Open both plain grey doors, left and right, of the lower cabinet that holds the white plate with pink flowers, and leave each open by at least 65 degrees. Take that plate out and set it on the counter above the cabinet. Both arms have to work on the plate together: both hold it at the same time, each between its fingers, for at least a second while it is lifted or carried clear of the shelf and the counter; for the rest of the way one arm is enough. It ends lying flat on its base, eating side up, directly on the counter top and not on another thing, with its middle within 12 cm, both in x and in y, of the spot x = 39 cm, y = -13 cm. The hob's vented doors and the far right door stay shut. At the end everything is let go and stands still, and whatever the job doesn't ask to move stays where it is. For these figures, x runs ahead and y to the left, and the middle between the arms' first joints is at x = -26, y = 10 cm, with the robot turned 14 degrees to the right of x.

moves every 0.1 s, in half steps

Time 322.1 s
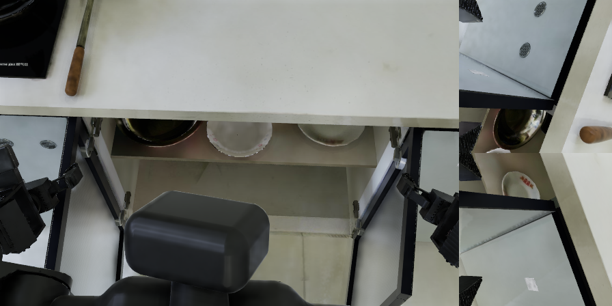C561 R612762379507565576594522473083e622689251 L407762385499565576595478520083e367661294

R544492502500490482500e498502496 L459494510500510518500
R542490502501494488500 L461494508501506512500
R538492500502502496500 L466496505
R530494499 L474500503500496500500
R522494500 L480500502
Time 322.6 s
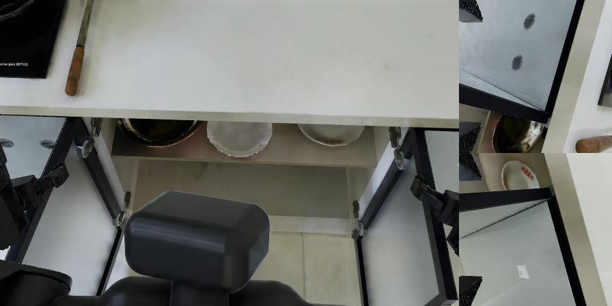C561 R619761379509564576595517475083e622689250 L400761386497564576597484518083e368655295

R506474501 L496478500
R494454501 L508456499
R484428502 L520430502
R482416502 L522422500
R488442505 L516448500
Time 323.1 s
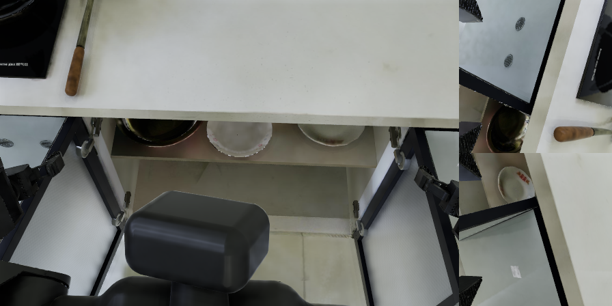C561 R617749378509565576595517475083e621688248 L401749386496564576597484519083e372644293

R497472506 L508480501
R500494500 L506500499
R500496500 L506500499
R500496500 L506500499
R500496500 L506500499
R498496500 L506500499
R498496500 L506500499
R498496500 L504500500
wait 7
R475498511507506509500 L531498507505496491500
